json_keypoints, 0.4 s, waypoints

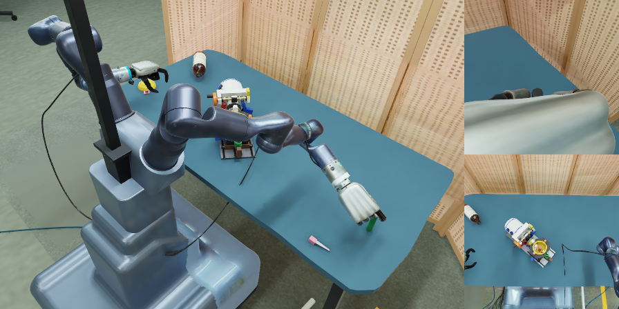R 408 -588 107, 74 -45 -50, -51 -86 0, 30, tips -11 91 120, -27 116 148, -30 77 98, -43 78 81, -58 81 72. L 339 374 126, 37 -45 -81, 93 13 35, 55, tips -2 84 128, 14 127 150, 17 78 90, 32 83 76, 51 85 69. Camera -399 -758 994, 52 50 -69, 70 -71 1
{"right": {"points": [319.0, -534.0, 167.5, 420.7, -566.0, 107.0, 394.8, -609.2, 107.2], "thumb": [-10.7, 91.1, 120.0], "index": [-27.1, 116.2, 147.6], "middle": [-29.7, 76.6, 97.7], "ring": [-42.8, 78.3, 81.2], "little": [-58.4, 81.0, 72.2]}, "left": {"points": [294.3, 427.8, 223.6, 373.7, 378.6, 139.4, 304.0, 368.9, 113.0], "thumb": [-1.6, 84.1, 127.8], "index": [14.4, 127.1, 149.8], "middle": [16.8, 78.2, 90.4], "ring": [31.8, 83.3, 75.8], "little": [50.5, 85.5, 68.5]}}

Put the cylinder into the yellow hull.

{"right": {"points": [327.5, -535.5, 161.3, 429.2, -567.1, 100.8, 404.0, -609.4, 100.6], "ring": [-42.9, 78.2, 81.4]}, "left": {"points": [294.6, 428.4, 224.2, 376.2, 379.4, 140.9, 301.9, 369.0, 112.7], "thumb": [-1.7, 84.7, 127.1], "index": [14.5, 126.1, 149.7]}}
